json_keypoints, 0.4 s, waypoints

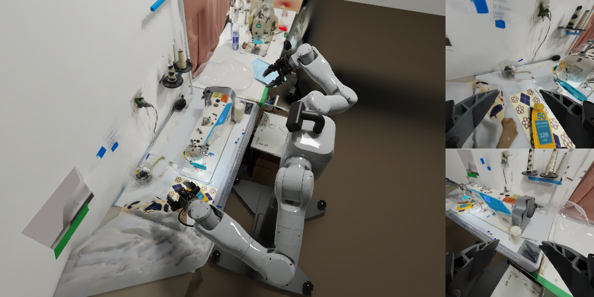R 254 -514 265, 71 39 -58, 49 -87 2, 79. L 470 255 180, 75 -47 -46, -48 -87 10, 79. Camera 98 695 1250, 19 -55 -81, -94 -33 0
{"right": {"points": [168.2, -560.9, 335.0, 229.6, -470.9, 264.5, 278.1, -557.0, 266.2]}, "left": {"points": [379.8, 311.4, 234.6, 446.4, 211.9, 184.8, 494.3, 297.7, 175.2]}}

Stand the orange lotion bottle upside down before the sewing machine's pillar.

{"left": {"points": [370.7, 244.0, 198.5, 433.9, 150.0, 135.3, 478.2, 237.8, 126.2]}}
